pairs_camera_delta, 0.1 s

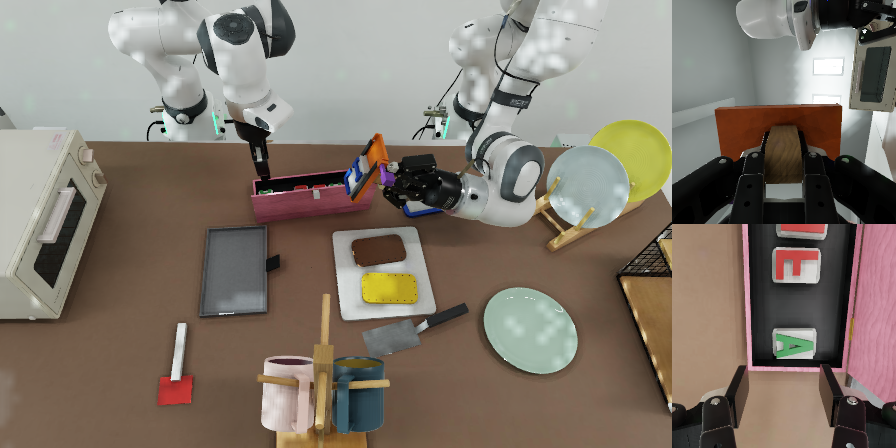R -164 -129 1059, 3 57 82, 19 80 -57, 54. L 77 -93 855, -91 -18 -37, -40 59 70, 25. Camera 894, 3 -59 -81

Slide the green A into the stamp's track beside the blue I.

R: position x=-4 y=+27 z=+23 rotation rx=-1.2 ry=-2.9 rz=+2.0 | L: position x=+0 y=+0 z=+0 grip=-25
